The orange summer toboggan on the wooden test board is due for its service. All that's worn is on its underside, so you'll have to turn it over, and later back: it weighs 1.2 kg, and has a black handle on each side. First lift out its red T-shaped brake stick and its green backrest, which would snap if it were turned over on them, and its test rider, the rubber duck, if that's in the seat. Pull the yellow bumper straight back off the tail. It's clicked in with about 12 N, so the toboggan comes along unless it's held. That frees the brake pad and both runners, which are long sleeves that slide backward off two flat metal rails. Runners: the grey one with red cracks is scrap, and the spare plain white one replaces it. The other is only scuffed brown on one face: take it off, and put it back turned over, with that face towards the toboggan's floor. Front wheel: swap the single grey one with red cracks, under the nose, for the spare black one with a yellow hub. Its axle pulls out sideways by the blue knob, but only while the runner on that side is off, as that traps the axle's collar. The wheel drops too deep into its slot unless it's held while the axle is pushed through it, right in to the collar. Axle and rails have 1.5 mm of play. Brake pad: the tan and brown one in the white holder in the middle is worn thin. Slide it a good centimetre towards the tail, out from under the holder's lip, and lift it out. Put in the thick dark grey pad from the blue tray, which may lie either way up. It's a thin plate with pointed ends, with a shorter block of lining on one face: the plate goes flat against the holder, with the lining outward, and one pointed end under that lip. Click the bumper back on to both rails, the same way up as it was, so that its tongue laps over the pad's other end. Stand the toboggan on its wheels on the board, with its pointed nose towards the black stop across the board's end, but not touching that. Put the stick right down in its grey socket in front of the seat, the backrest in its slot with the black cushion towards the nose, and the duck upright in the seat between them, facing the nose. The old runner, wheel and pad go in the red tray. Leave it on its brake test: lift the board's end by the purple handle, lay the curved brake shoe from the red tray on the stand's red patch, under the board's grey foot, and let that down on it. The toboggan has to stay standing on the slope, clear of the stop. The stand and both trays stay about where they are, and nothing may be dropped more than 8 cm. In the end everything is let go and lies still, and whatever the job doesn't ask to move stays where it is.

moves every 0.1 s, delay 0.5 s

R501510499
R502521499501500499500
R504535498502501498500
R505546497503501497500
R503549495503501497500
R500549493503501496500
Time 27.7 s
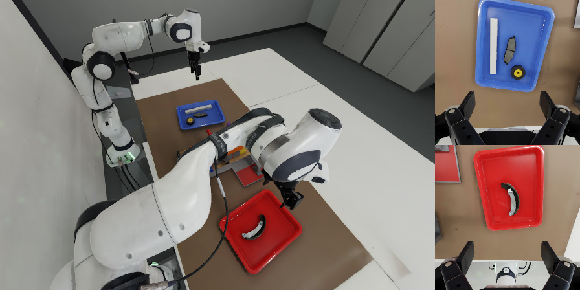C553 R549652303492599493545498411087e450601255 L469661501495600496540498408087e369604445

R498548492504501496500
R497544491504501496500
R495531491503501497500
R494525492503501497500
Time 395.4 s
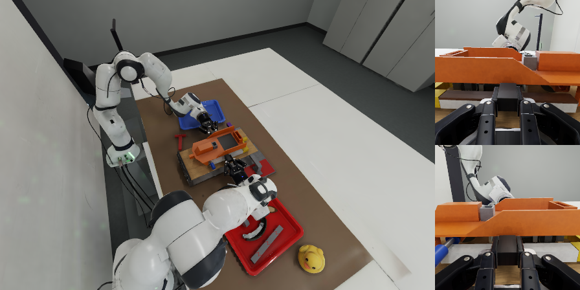C553 R516707383459498591591503541025e483620268 L499708421544501410410497456025e391618461

R507509500498502498490 L502510498
R507509500 L502510498
R507509500 L502510498
R507509500 L502510498
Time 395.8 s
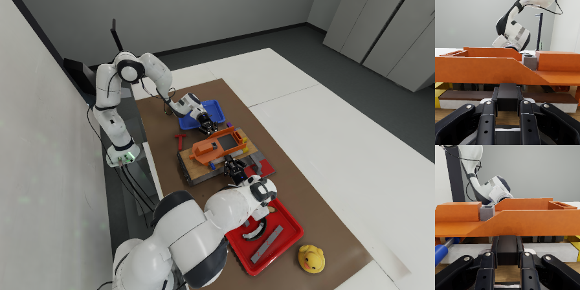C553 R516708383459497591591502541025e484621268 L499709421544502410410497456025e392619462

R507509500 L502510498
R507509500 L502510498
R507509500 L502509498
R507509500 L502508498
R506509499 L502507498
R506509499 L502506498
R505509499 L502506498
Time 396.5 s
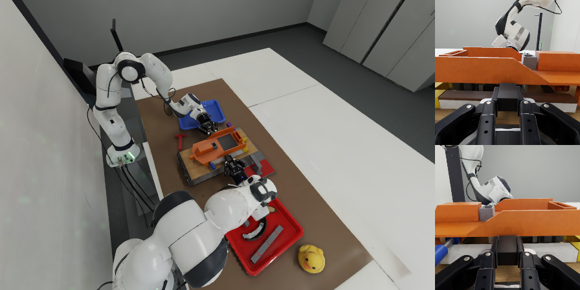C553 R517708383459498591591501541025e484621268 L499709421543501410410498457025e392619462

R505509499 L502506498
R505509499 L502506498
R505509499 L502506498
R505509499 L502506498
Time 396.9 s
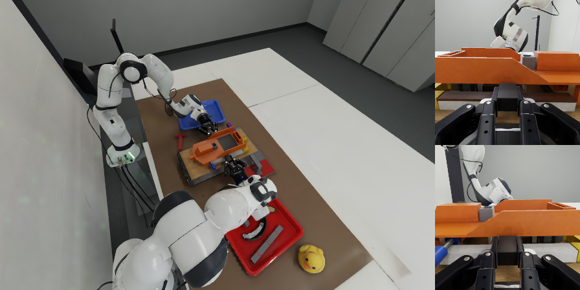C553 R517708383459498591591501541025e484621268 L499710421542499409409499458025e393621463

R505509499 L502506498
R505509499 L501505499
R504509499 L501505499
R504509499 L501504499
R504509500 L501504499
R504509500 L501504499
R504509500 L501504499
R503509500 L501504499
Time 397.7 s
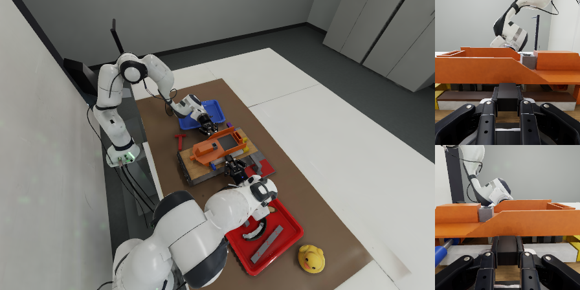C553 R518708383459498591591500541025e484621268 L499710421542499409409500458025e394621463

R503509500 L500504499
R503509500 L500504499
R503509499 L500504499
R502509499 L500504499
R502509499 L500504499
R501504500499501500490 L499501500
R500499500500500500490 L499498500500500500490
R500499500500500500525 L499498500500500500525
R500499500500500500525 L499498500500500500525
R500499500500500500525 L499498500500500500525
R496501498500499500517 L501496502499499500516
R489505498499498501505 L502493506
R486506498499497501500 L502493508
R486506499499497501500 L502493508
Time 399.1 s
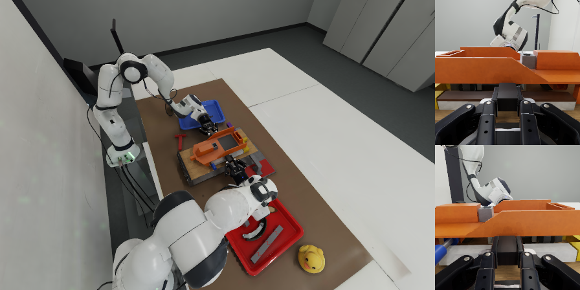C553 R519708383460498592592500540033e484621268 L499711420541500409409500459033e394621463

R486506499499497501500 L502493508
R486506499499497501500 L502493508
R486506499499497501500 L502493508
R486506499499497501500 L502493507
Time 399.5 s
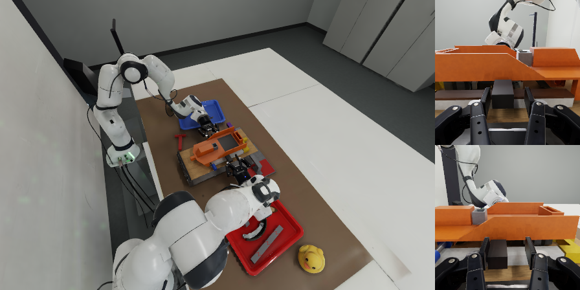C553 R521706383462498592592499538050e484621268 L498712419540501408408500460049e394621463

R486506499499497501500 L502492506
R491505489 L497492513
R498503478 L492493521
R508500465498499501538 L486493528
R517498455497499501538 L480495532
R517496456496500502537 L479496526501501500500
R519493455490500504525 L470498516507504502500
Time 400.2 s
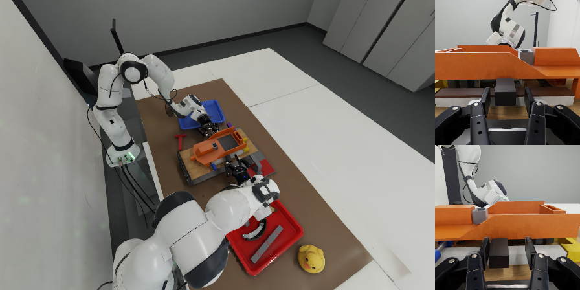C553 R520708383461498592592500539050e484621267 L499711421541501409409500459049e394621464

R519492456484500506513 L462500507513506504500
R513490464485499505500 L465498500513506504500
R516488463482500505500 L458497497516506505500
R519490462480501506500 L452500496519506507500
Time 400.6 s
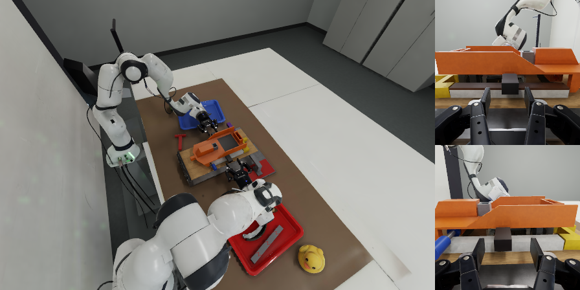C553 R524710375460499592592501540075e485621265 L496711430543499410410500457049e392621465

R516493467482502505500 L457501496517504507500
R520493464481503505500 L453502496518504507500
R523495462479503505500 L450503496520505507500
R519496468482503504500 L456504496517505507500
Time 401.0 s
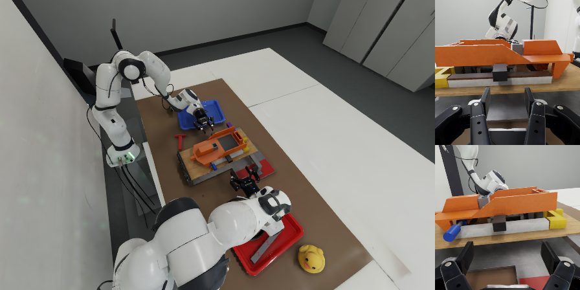C553 R530710365460507591591510539088e484619262 L489712433538507408408503462049e389618465

R523493466481504504500 L454503496518505507500
R525493464480505505500 L451504496519505508500
R522494469483504504500 L457504496517504507500
R525493466482506504500 L454503496518505507500
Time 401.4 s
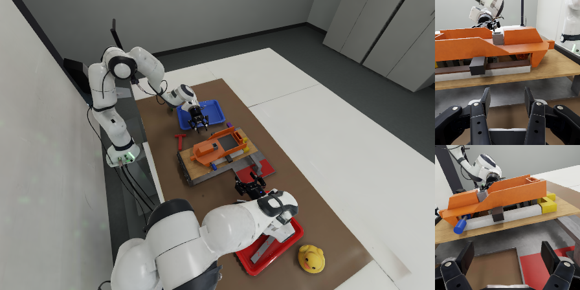C553 R535709355460522589591523535088e480615259 L477714434531526409405506469049e381611457

R526494463480506505500 L451504496519506507500
R522494468483506504500 L457504497517505506500
R524492466482507504500 L455504497518505506500
R526493464481508504500 L452505497519505507500
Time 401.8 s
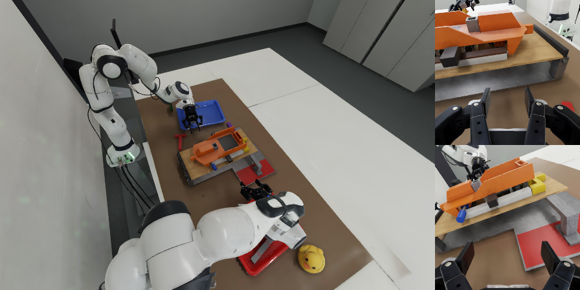C553 R541709347461534586590532528088e477613258 L468715434525540412403506476049e374606451

R522493468483507503500 L458504497517504506500
R524492466483508503500 L462508497516504506500
R526492464482509503500 L465513497515504505500
R522493469484508503500 L471514497512503505500
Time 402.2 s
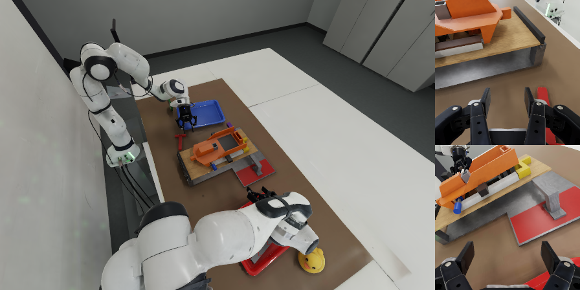C553 R548709337464546581590541517088e476612256 L457717434517554417402505483049e367603443

R524492466483509503500 L479518496509501504500
R526493464481509503500 L485520496506500503500
R522493469484508502500 L489518496504499502500
R525492467483510501500 L491512496503500502500
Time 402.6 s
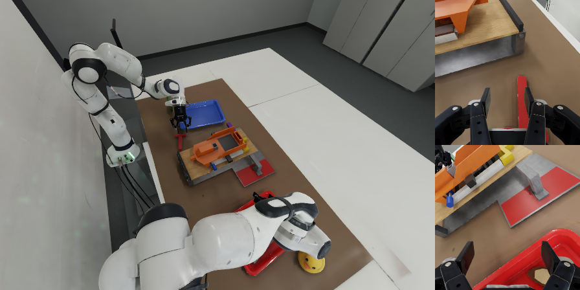C553 R554709328467557575589546504088e475611255 L447718435510566425401503490049e360601436

R527493464482511501500 L494508497
R522494469484510501500 L496505497
R524493468484510501500 L496505497
R526494466483511501500 L496504497
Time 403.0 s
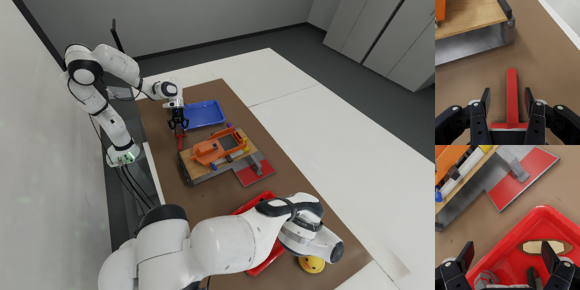C553 R561709319470568567586549489088e475611255 L442723435507571429400502492049e357600434

R523495471485510500500 L496504497
R526496469484511500500 L496504497
R529497466483512500500 L496504497
R526498471485511500500 L496504497
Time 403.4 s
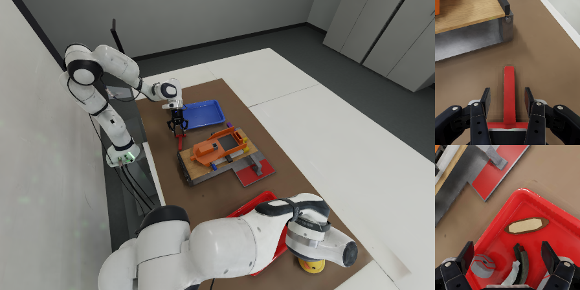C553 R567708309474577558584548474088e475611254 L441724435507571430400501491049e357600434

R529498469484512499500 L496504497
R531498466483513499500 L496503498
R527498471485511499500 L497502499
R529497469485512498500
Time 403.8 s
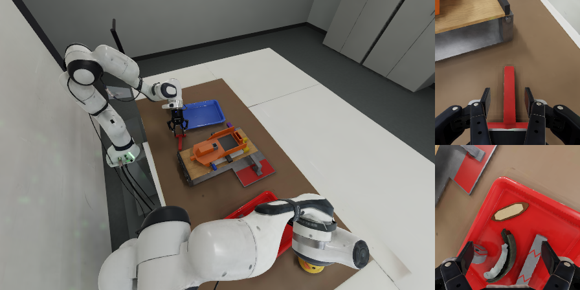C553 R573707300478585549580544459088e475611254 L441724435507571430400501491049e357600434

R531497465484514498500
R527498470486512498500
R529497468485513497500 L500498500
R531497465484514496500 L500498500
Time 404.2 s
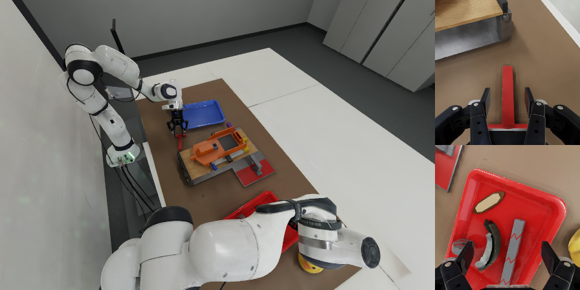C553 R581707289484592536574536442088e477612254 L440726434506572431400501492049e357601434

R527497470486512496500 L500498500
R528496469486512496500 L500498500
R528496469486512496500 L500498500
R526496471487512496500 L500498500
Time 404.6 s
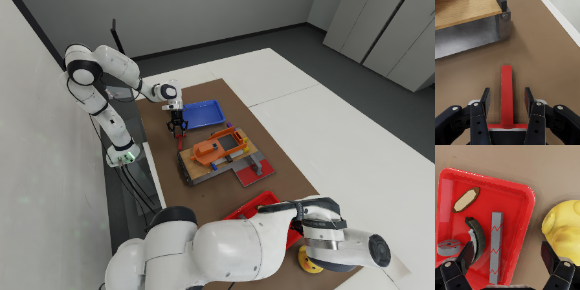C553 R587707281488596527567528431088e478613254 L440726434506572431400500492049e357601433

R524500474488511496500 L500498500
R521504478490509496500
R518506481491508496500
R515505485492506496500
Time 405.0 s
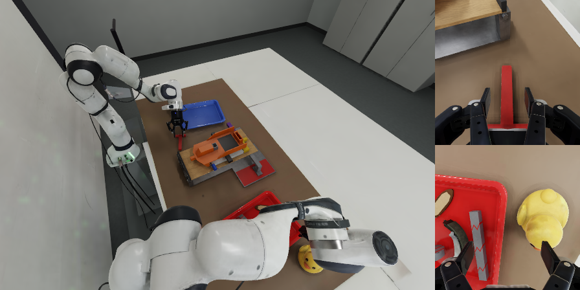C553 R593707272493599515559516421088e480615255 L440726434506572431400500492049e357600433

R511505489494505497500
R508504492496503498500
R506504494497502499500
R505505494497502499500
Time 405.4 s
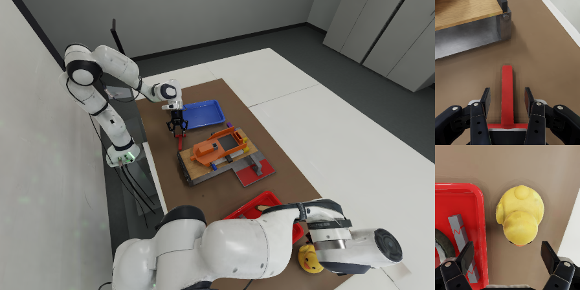C553 R598708266497600506552507415088e483617256 L440725434506572431400500492049e357600433

R505506494497502498500
R505505494497502498500
R504502494498501498500
R502500495
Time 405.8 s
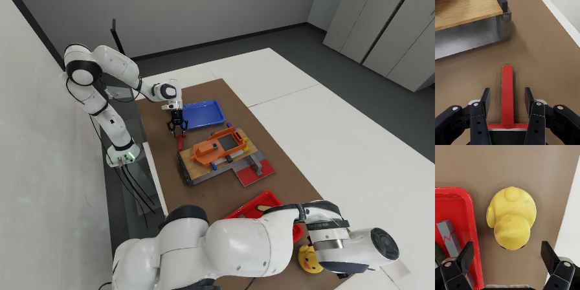C553 R600711264498600503549503413088e484618257 L440725434506572431400500492049e357600433

R502498495
R501497495
R501497495
R501497495
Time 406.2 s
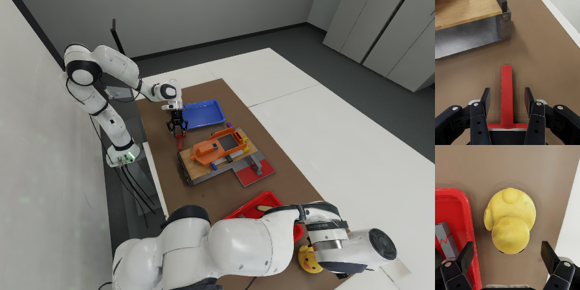C553 R601713263499600502549503413088e485619257 L440726434506572431400500492049e357600433

R501497495
R501497495
R500497495
R499498497
R499498499
R498499500
R498499499
R498499499
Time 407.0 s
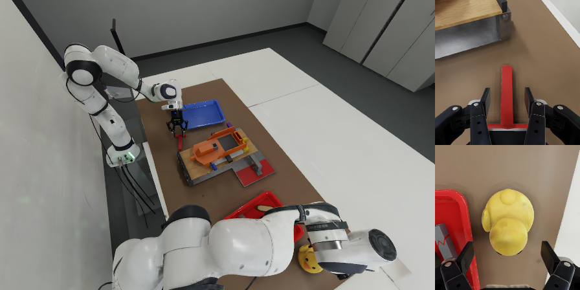C553 R602713263500600502549502413088e485619257 L440726434506572431400500492049e357600433

R498499499
R498499499
R498499499
R498499500
R498499500
R498499500
R498499500
R498499500
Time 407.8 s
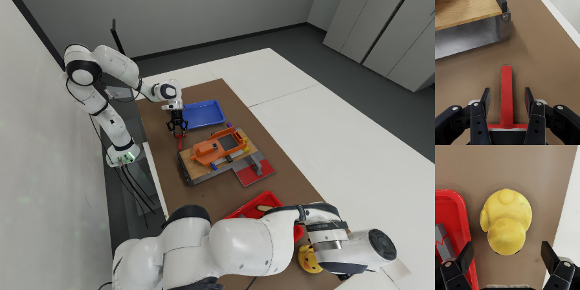C553 R602713262500600501549501413088e485619257 L440725434506572431400500492049e357600433

R498499500
R498505500 L500507500
R498511500 L500515500
R498519500 L501523500
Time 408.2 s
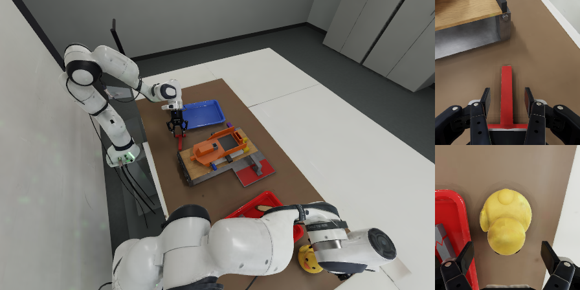C553 R602713262500600500548500412088e485619257 L440725434506572431400500492049e357600433

R499522500 L502529501
R500519501 L503528500
R502518501500499501500 L505527499
R503517502 L506525499
R505517502 L507523499
R505517502 L508520498
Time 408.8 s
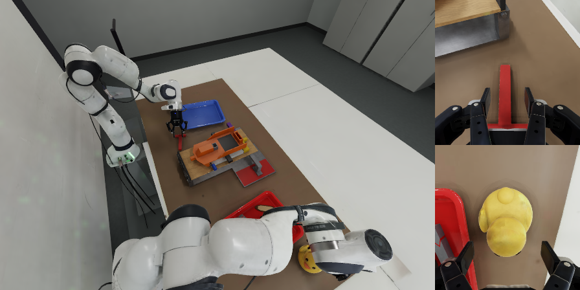C553 R601716262500600500548500412088e485619257 L439727434505573432400500492049e357601433

R506516502 L508515498
R506516502 L509512498
R506515503 L509509498
R505515503501498500500 L509509498
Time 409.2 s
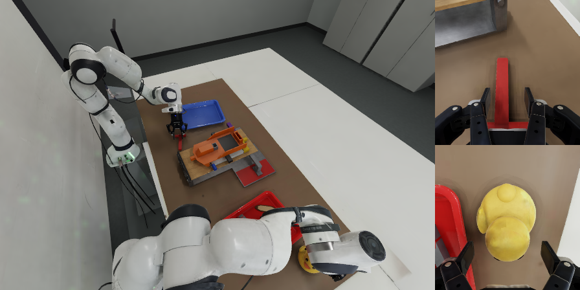C553 R600720261500600500548500412088e485619258 L438732435504573432400499492049e360601436

R505512503 L509509498
R505509504 L509509498
R505507504 L509508498
R506506504 L509508498
